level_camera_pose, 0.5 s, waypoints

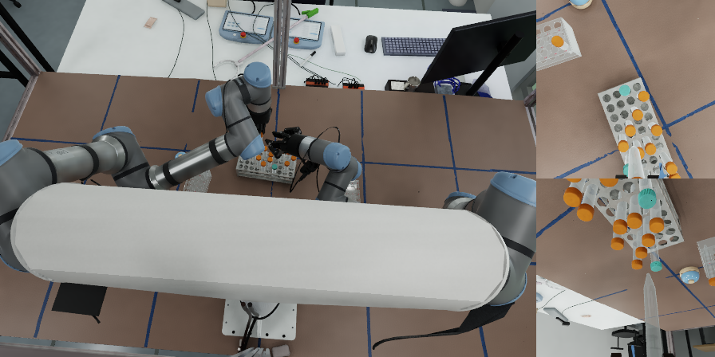R 17 1090 657, -65 54 54, -64 0 -77, 36. L -28 1084 672, 0 100 0, 51 0 86, 21. Camera 1394, 0 91 42, 100 0 0
R504773414435554554436500423036 L493771418500600500551500586021

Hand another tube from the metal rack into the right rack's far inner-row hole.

L499761418500600500564500577000
